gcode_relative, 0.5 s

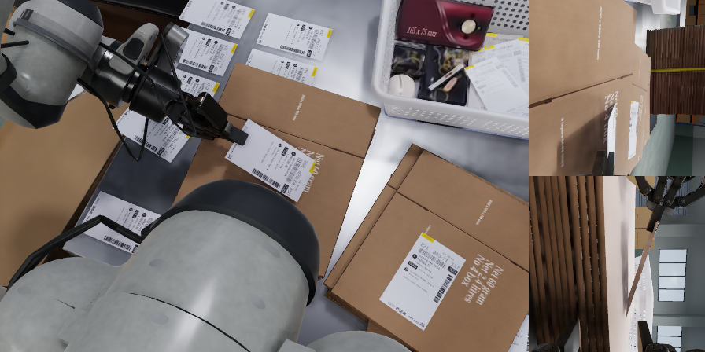R 216 48 70, 99 -10 -7, 7 -1 100, 46. L 391 120 113, 1 -94 -34, 0 -34 94, 2. Camera 68 -68 852, 35 16 -92, 38 -92 -1

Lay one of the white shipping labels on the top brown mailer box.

T1 G91 G1 X-0.2 Y-0.4 Z0.0 A0.0 B0.0 C0.0 S45.2
T2 G91 G1 X0.4 Y-3.3 Z-5.3 A7.9 B0.3 C-0.3 S17.9
